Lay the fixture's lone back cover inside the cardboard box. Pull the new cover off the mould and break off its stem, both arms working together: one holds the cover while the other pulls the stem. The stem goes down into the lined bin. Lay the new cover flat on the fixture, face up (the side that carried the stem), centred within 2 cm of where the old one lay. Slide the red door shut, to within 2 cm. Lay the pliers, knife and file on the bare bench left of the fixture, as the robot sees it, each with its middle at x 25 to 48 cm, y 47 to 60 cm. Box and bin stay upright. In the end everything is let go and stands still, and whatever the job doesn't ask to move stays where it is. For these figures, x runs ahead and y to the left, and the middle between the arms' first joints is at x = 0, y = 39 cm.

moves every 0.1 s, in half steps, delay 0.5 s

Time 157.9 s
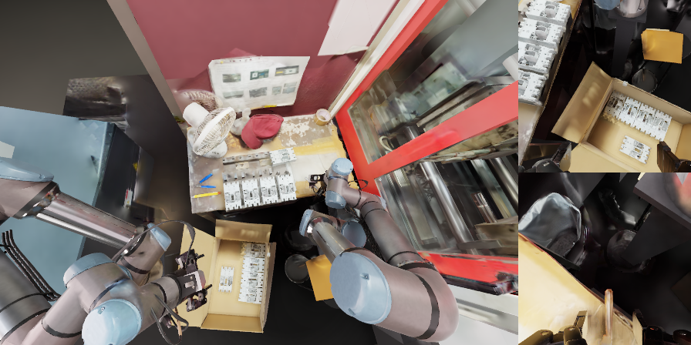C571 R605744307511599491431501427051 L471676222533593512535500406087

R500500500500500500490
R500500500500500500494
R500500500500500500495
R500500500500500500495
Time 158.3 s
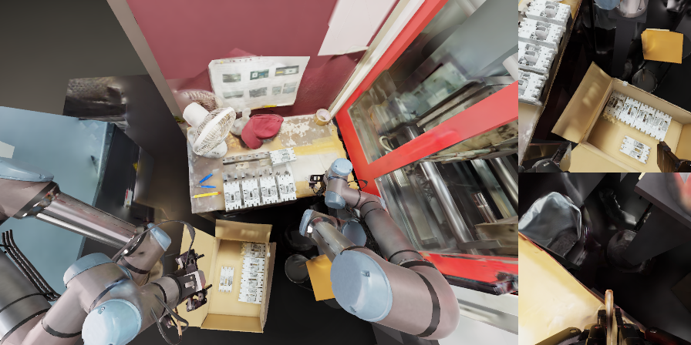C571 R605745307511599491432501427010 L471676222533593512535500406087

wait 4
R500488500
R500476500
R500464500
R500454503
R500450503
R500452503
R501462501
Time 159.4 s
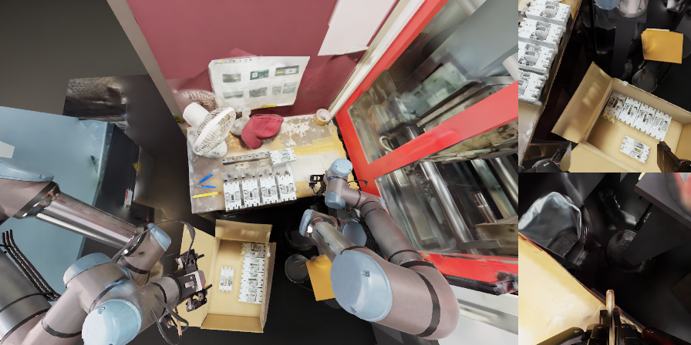C571 R605745307511599491432501427006 L471676222533593512535500406087

R501474501
R500484500
R501492501
R501496501
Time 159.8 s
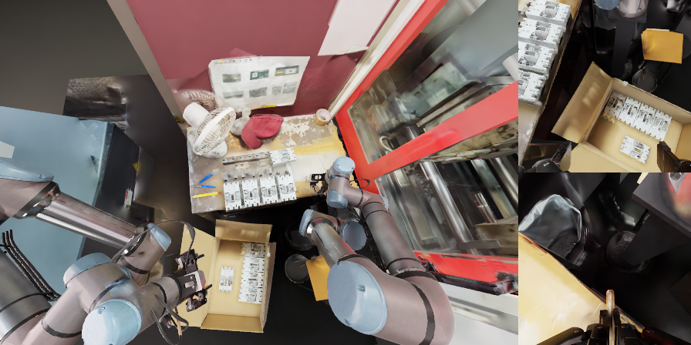C571 R605740307511599491432501427006 L471676222533593512535500406087

hold
hold
hold
hold
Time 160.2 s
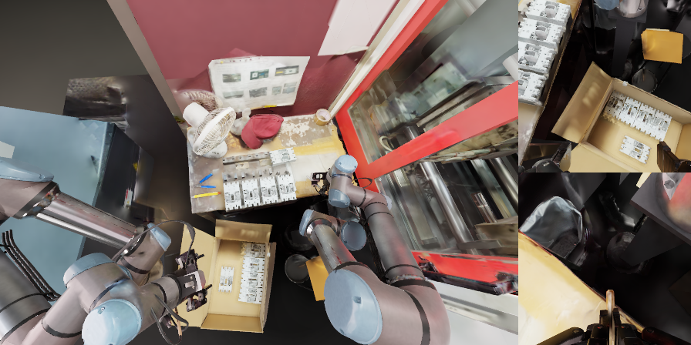C571 R605737307511599491432501427006 L471676222533593512535500406087

hold
R490486504500498500494
R466448512500494500494
R430396515500488500494
R394342509500482500494
R368304490500478500494
R366296469500476500494
R387326458499480499494
R420376462499486499494
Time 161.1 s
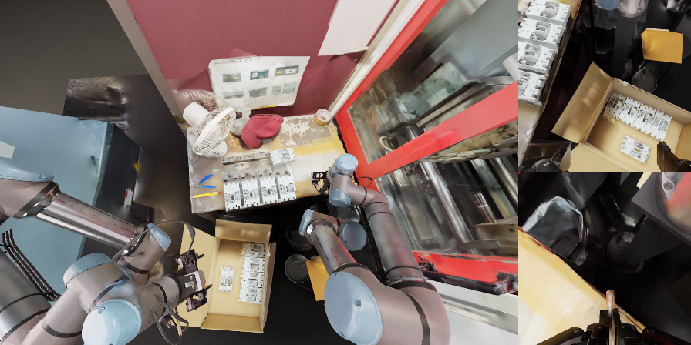C571 R604734308511599491432501426006 L471676222533593512535500406087

R451424473500492500494
R474460484
R487482490
R494492494
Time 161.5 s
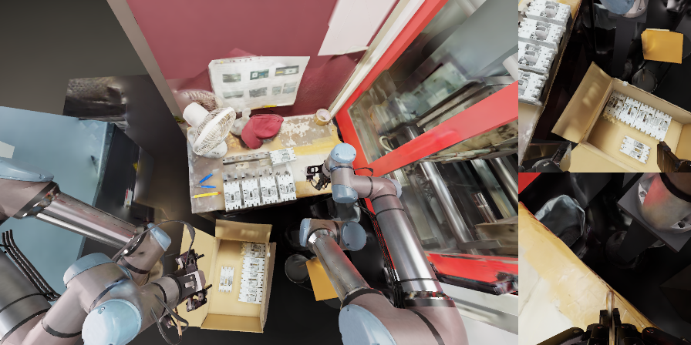C571 R590713308512599492439501421006 L471676222533593512535500406087

R497498497
hold
hold
hold
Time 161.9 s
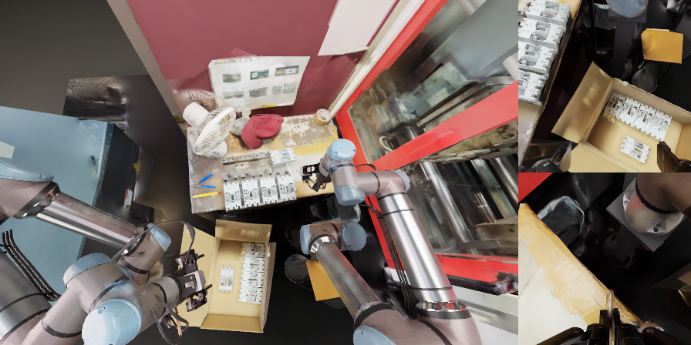C571 R583702305512599493442501418006 L471676222533593512535500406087

R494498506499498499494
R476488519500492500494
R446474539500484500494
R406460563500472500494
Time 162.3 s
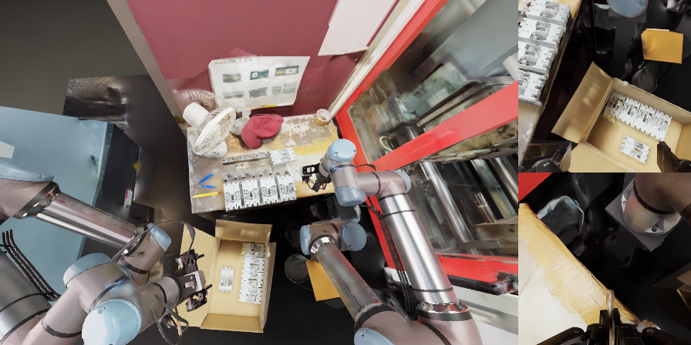C571 R582701304512599493442501418006 L471676222533593512535500406087

R357452579500462500494
R302452590500452500494
R246460585500444500494
R286474563500456500494
R245490543500452500494
R206510514500448500494
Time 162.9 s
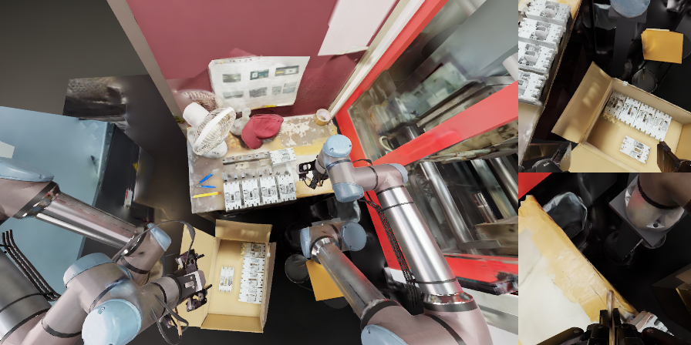C571 R576698308513599494448501415006 L471676222533593512535500406087

R258514503500458500494
R219534471500452500494
R291530468500466500494
R253548437500460500494
